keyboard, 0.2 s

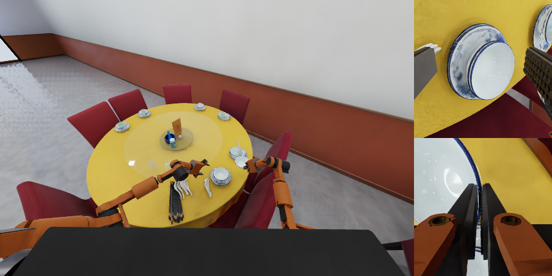R 286 821 558, -10 87 48, 18 49 -85, 3. L -7 802 531, 47 78 42, 58 -63 52, 71. Base. Camera 958, 0 68 73, 100 -1 0

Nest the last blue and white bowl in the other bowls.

R> x3 L> a2 r3 w2 i1 l1 z2
